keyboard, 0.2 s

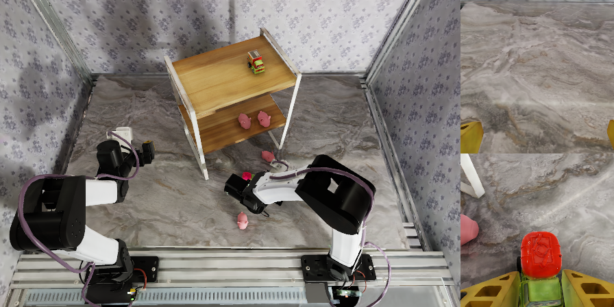R 162 827 383, 53 54 65, 80 -4 -60, 29. L -328 783 490, -3 45 89, 100 -2 4, 93. Camera 852, 0 86 50, 100 1 0

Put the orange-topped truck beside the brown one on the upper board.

R> a7 r47 s2 q3 j1 x4
